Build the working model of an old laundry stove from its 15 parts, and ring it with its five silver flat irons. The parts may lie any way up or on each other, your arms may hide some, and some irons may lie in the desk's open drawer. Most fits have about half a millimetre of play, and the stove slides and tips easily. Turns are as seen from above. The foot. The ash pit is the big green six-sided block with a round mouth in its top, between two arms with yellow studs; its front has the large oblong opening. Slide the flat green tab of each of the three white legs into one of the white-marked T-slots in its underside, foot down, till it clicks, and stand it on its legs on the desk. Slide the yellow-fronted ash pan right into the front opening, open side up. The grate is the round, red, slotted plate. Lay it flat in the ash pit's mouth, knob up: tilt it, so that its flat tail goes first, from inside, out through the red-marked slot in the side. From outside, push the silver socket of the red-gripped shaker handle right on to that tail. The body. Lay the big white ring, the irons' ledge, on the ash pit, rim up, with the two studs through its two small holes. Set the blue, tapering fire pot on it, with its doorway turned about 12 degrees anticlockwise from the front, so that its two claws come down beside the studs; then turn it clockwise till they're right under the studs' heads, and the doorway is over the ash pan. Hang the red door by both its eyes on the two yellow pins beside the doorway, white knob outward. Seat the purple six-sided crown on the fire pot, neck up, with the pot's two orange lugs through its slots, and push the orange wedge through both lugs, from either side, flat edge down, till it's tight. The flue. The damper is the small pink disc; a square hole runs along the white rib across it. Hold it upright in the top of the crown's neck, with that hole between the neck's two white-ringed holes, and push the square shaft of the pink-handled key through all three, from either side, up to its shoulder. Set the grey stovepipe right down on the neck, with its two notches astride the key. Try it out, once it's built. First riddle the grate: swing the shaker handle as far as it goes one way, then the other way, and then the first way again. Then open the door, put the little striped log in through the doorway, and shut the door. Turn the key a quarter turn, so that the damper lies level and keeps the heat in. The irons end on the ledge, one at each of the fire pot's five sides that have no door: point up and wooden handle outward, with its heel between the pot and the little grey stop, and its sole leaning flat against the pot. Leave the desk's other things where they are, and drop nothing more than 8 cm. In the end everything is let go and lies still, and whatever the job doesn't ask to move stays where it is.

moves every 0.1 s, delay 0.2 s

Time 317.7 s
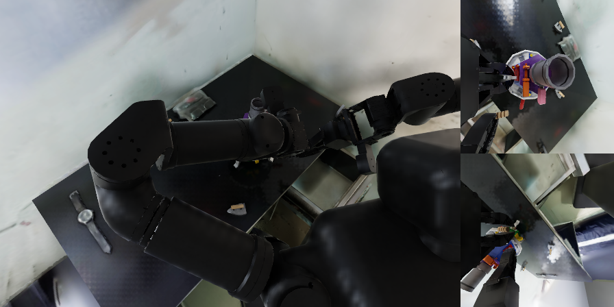C556 R551663359438578509423441476013e670586349 L525662363489589543598502521008e459584297

L499499498501508498500
L498499498501509497500
L498499497500510496500
L498499497500512496500
L497499497501513496500
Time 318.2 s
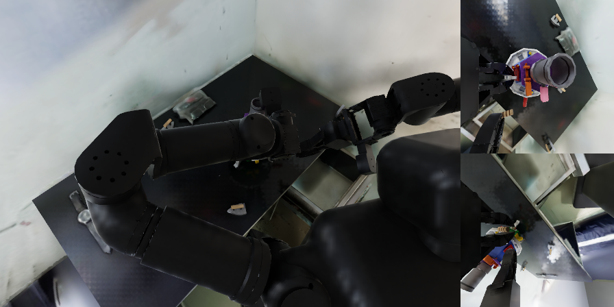C556 R551663359438578509423441476013e670586349 L525662362497589545599498510008e455586292

L496499497501513496500
L496499497501514496500
L496499496501515495500
L495499496500516495500
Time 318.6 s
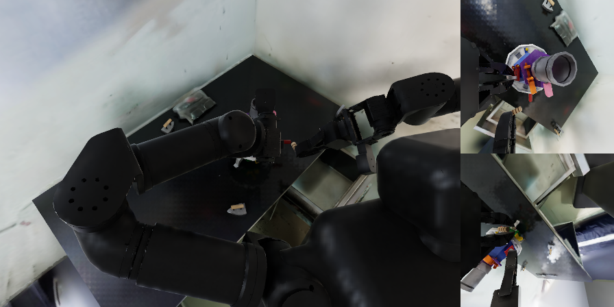C556 R551663359438578509423441476013e670586349 L524662361512588545599492490008e451590284

L494499497500516495500
L494499497501517495500
L494499497501517495500
L493499498501517495500
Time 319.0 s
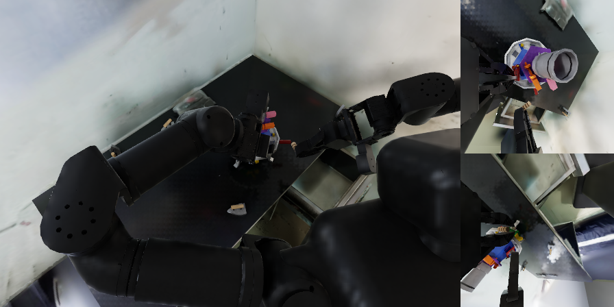C556 R551663359438578509423441476013e670586349 L523661359529586541593485465008e449594279

L494499498501514495500
L495500499500510497500
L495500500500509497500
L495500500501509497500
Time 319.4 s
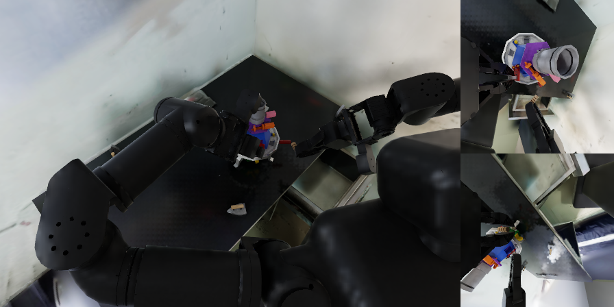C556 R551663359438578509423441476013e670586349 L521661358545583533581479445008e448597276

L495500500501509497500
L496500500500509498500
L496500500500509498500
L495500500501509497500
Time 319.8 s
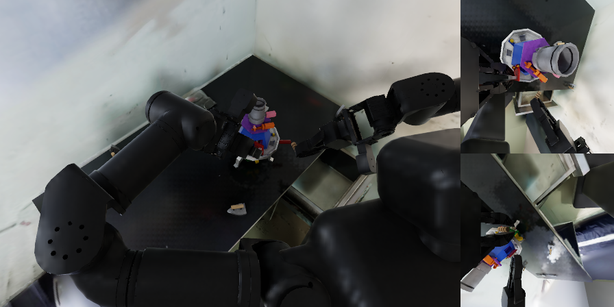C556 R551663359438578509423441476013e670586349 L520661357553580527571476433008e447598275

L496500500501509497500
L496500500501509497500
L496500500500509497500
L497501500500509497500
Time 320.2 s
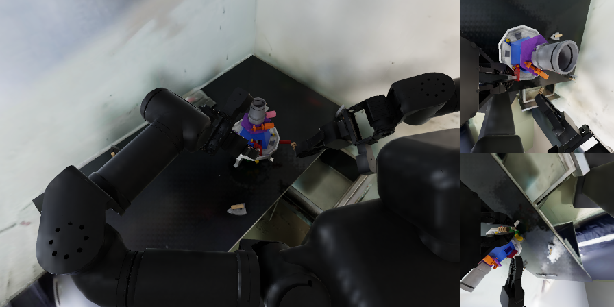C556 R551663359438578509423441476013e670586349 L519661357559578519559474424008e447599275

L495501501501513496500
L494502501501517494500
L494502501500517494500
L493503501500517495500
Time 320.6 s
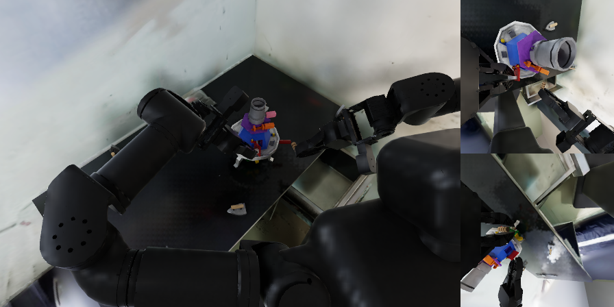C556 R551663359438578509423441476013e670586349 L517660357567574508542472414008e447600276

L493503502501517495500
L494503502500516495500
L494503502500514495500
L494503503500514495500
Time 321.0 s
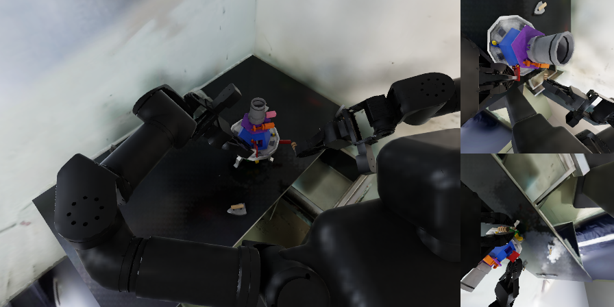C556 R551663359438578509423441476013e670586349 L515660357572568491515471406008e448601282

L495503503500513496500
L495503503500513497500
L495503503501512497500
L496503503501510497500
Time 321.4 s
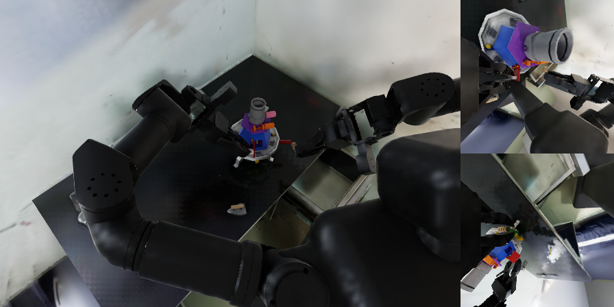C556 R551663359438578509423441476013e670586349 L513661358573563475493471405008e451602290

L496503503500509497500
L496502503500509497500
L498502502500505499500
L499501502
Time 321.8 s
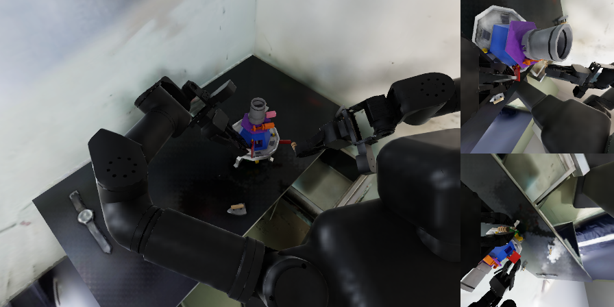C556 R551663359438578509423441476013e670586349 L512661358571560464476473407008e454603297

hold
hold
R485500496
R471500492
R474500493
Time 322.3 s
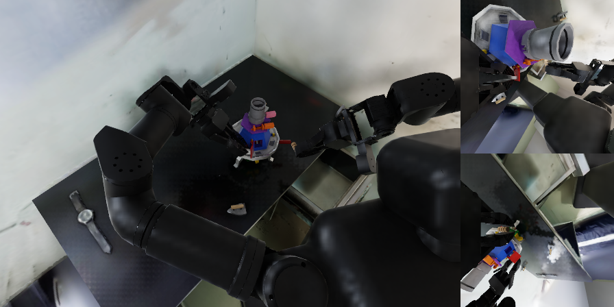C556 R550663359438578509423441476013e669586349 L512662359571560462473473408008e455604300

R475500495
R472500495501502501490
R473501494
R478501494
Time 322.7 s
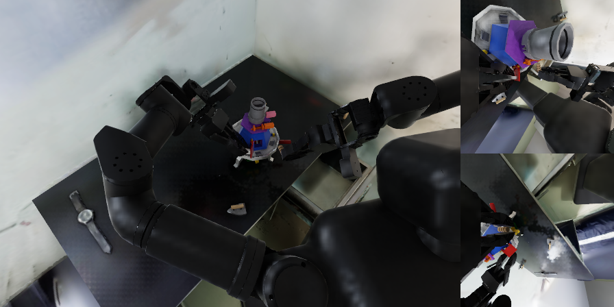C556 R539662356438578509423441476013e658585354 L512662359571560462473473408008e455604300

R486500498
R489500501
R489502503
R489502504
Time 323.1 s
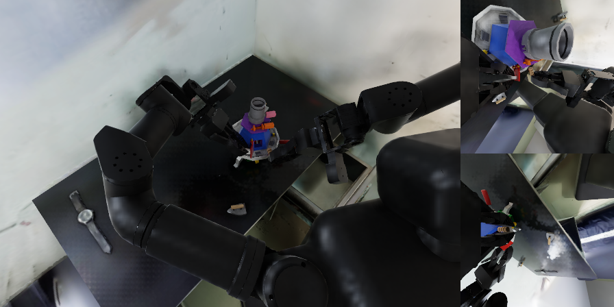C556 R531663354438578510423441476013e650585357 L512662359571560462473473408008e455604300

R491501504
R493500503
R493500502
R493501503
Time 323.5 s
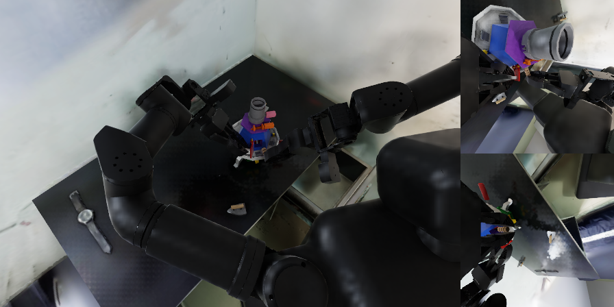C556 R527663354438578510423441476013e646585358 L512661359571560462473473408008e455604300

R493501503
R495501503
R497500502
hold
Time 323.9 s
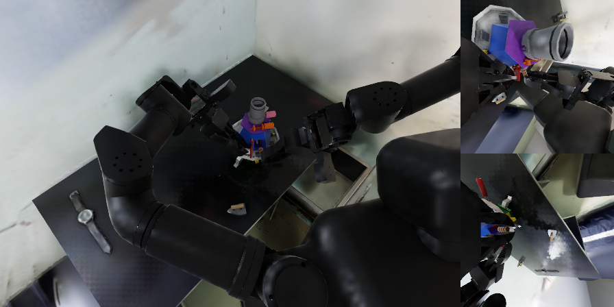C556 R525664355438578510423441476013e643585358 L512661359571560462473473408008e455604300

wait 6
R500500504
R499499507498500500490
R500500506
R500499504
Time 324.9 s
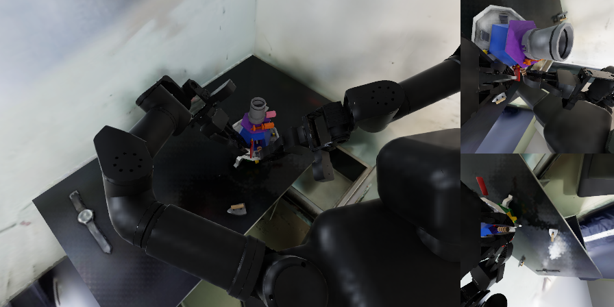C556 R524664356438578509423441477013e643586358 L512661359571560462473473408008e455604300

R499500505
R498500509
R499500507
R499501505
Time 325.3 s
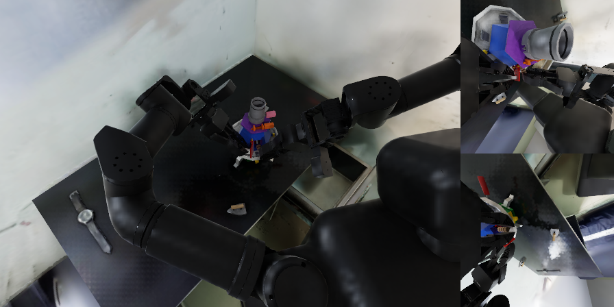C556 R524663358438578509423440478013e643586359 L512661359571560462473473408008e455604300

R499502505
R499502507
R499502506
R499502506
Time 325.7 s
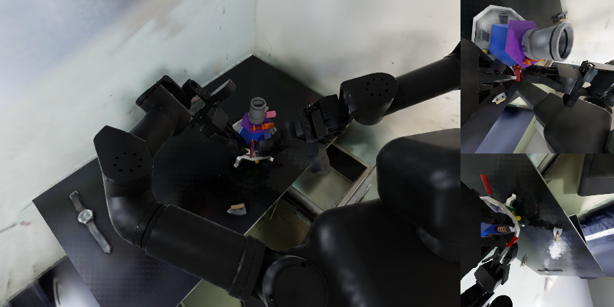C556 R523663361437577509423440478013e642586359 L512661359571560462473473407008e455604300

R499502506
R500502504
R501502502
R501502500
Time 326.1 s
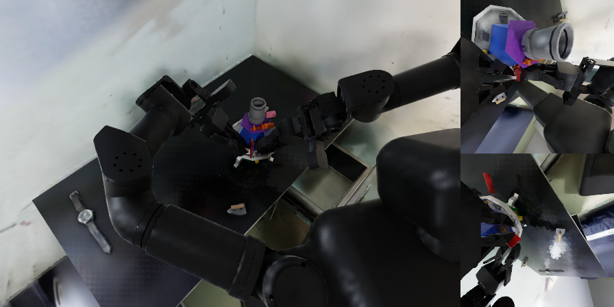C556 R522663363437577509423440478013e642587359 L512661359571560462473473407008e455604300

hold
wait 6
R500500500500500500514
R500500500500500500509
R503497500500500500506
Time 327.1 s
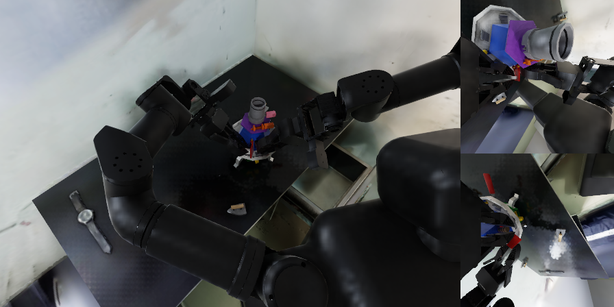C556 R522664363438578509423440478014e642587359 L512661359571560462473473407008e455604300

R505493499
R512486499
R517480498
R526485502
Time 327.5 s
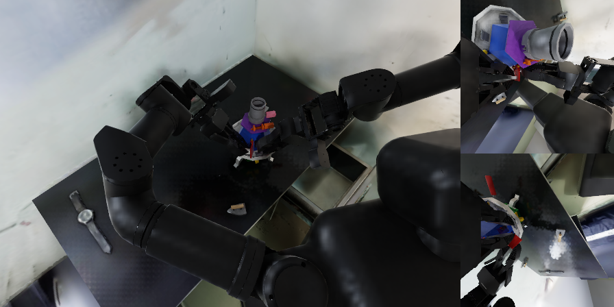C556 R524663363438578508423441478021e644586358 L512661359571560462473473407008e455604300

R533493505
R523499504
R518503503
R521507503
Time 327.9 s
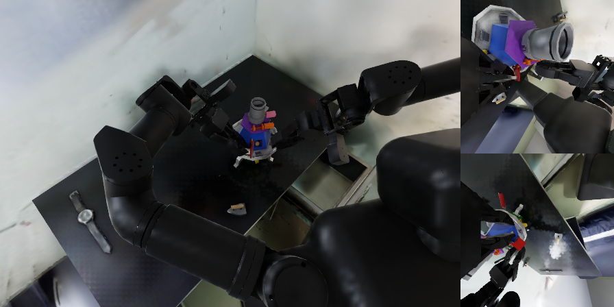C556 R534658364438578509423440478021e654585355 L512661359571560462473473407008e455604300

R522508506
R517505504
R509502502
R508502501
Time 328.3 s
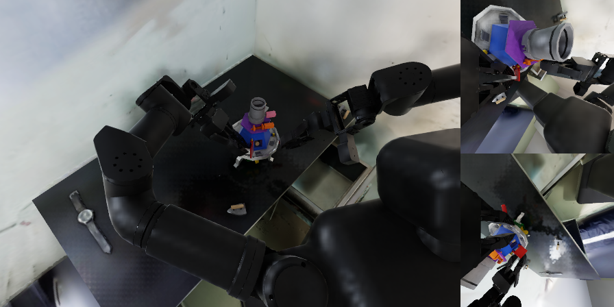C556 R542661366438578509423441478021e661586353 L512661359571560462473473407008e455604300

R509502501
R509502502
R507502502
R507502501
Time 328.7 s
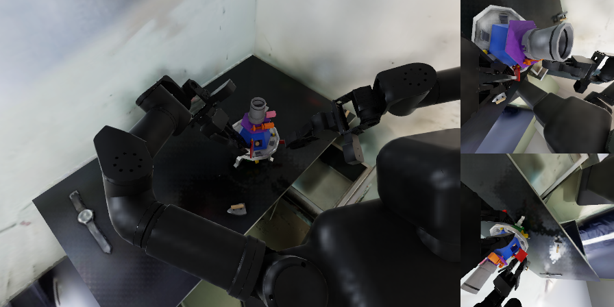C556 R545662367438578509423441478021e664587352 L512661359571560462473473407008e455604300

R507502501
R507501501
R506501501
R503500501
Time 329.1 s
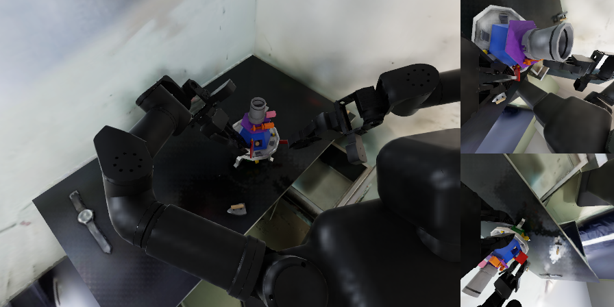C556 R548663367438578509423441478021e666588352 L512661359571560462473473407008e455604300

hold
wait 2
L501500499500496501500
L501499499500493502500
L502499498499491503500
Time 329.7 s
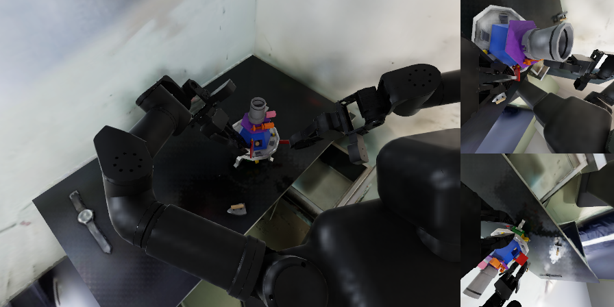C556 R549663367438578508423441478021e667588351 L512661359571560463475473407008e454604299

L502499497499490504500
L503499497499489504500
L503499497499489504500
L504499496499488504500
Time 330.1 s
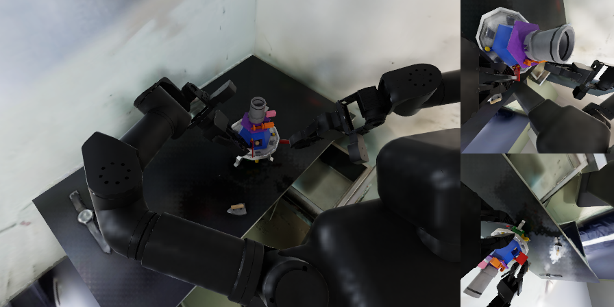C556 R549663368438578509423440478021e667588351 L513661359573563473489471405008e452602293

L504499496499486505500
L504499496499485505500
L504499496499485505500
L505499497499485505500
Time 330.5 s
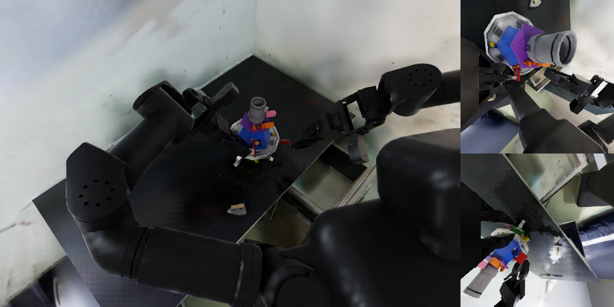C556 R549663368438578509423440478021e667588351 L514661358572568487511470405008e449600286

L506499497499484506500
L506499497499483506500
L506499498499484506500
L506499498499483506500
